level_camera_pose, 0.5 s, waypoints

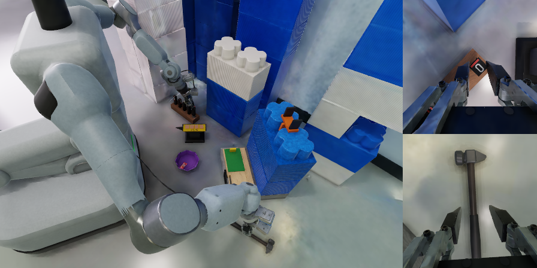R 215 946 205, 22 96 -14, -55 0 -84, 43. L -52 906 927, 36 93 0, 3 -1 -100, 25. Camera 1022, 0 79 62, 100 0 0
R554737301522596486445500416043 L487726482536593500503499400025

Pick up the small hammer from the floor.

R554737301522596485445500416045 L487721481536593511530499405000
